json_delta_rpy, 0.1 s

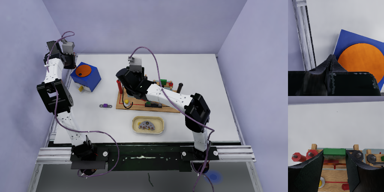R 388 46 228, 94 -7 -33, -7 -100 0, 40. L 524 451 149, 69 -7 -72, -11 -99 0, 0. Camera -167 9 942, 50 -1 -86, 0 -100 0

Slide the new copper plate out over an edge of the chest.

{"right": {"position": {"x": -0.3, "y": -0.4, "z": -3.1}, "grip": 0.30}, "left": {"position": {"x": -0.1, "y": 0.1, "z": -0.9}}}
